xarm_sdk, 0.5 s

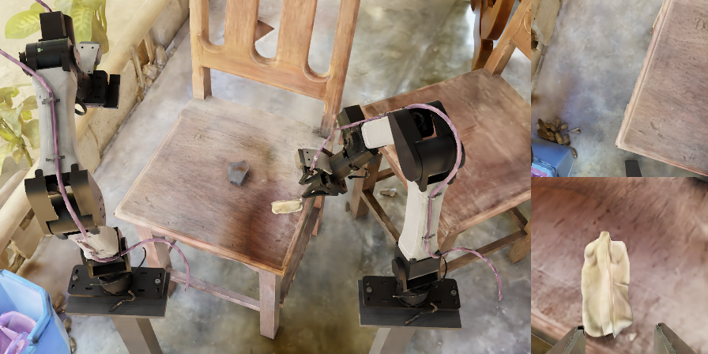R 252 -90 54, -12 71 -69, 98 18 1, 32. L 271 358 315, 47 0 -88, 1 -100 0, 90. Camera -549 -28 1199, 59 2 -81, 4 -100 0
right.set_servo_cartesian([252.2, -90.0, 54.1, 179.0, -46.1, 101.0])
right.set_gripper_position(303)
left.set_servo_cartesian([270.9, 357.5, 314.9, 179.8, -28.1, 0.5])
left.set_gripper_position(850)

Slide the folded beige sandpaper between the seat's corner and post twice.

right.set_servo_cartesian([248.3, -86.9, 56.0, 181.0, -47.4, 99.7])
right.set_gripper_position(300)
